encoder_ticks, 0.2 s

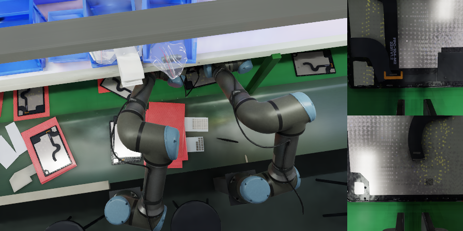R joints -81 -128 -89 -56 89 -87, 680 -339 16, -2 0 -100, 100 10 -2, 21. L joints -110 -136 -73 -62 91 64, 652 -69 15, -3 0 -100, -99 -10 3, 23. Camera 114 41 1422, 22 -3 -97, -14 -99 0
1122,596,1039,1415,3059,1058,21,797,500,1214,1344,3087,2779,23

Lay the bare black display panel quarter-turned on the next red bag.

1127,593,1031,1423,3056,1060,22,792,494,1216,1349,3087,2774,23
